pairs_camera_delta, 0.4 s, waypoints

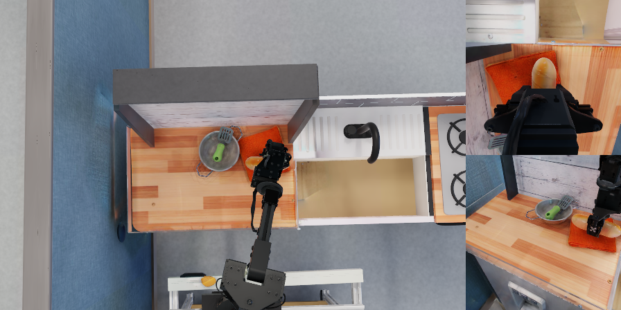R 84 20 1111, 1 8 100, 5 100 -8, 32. Camera 1156, 0 -10 -100

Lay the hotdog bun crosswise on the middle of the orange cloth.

position x=-2 y=-13 z=+3 rotation rx=-0.4 ry=-0.1 rz=+0.5 grip=-11
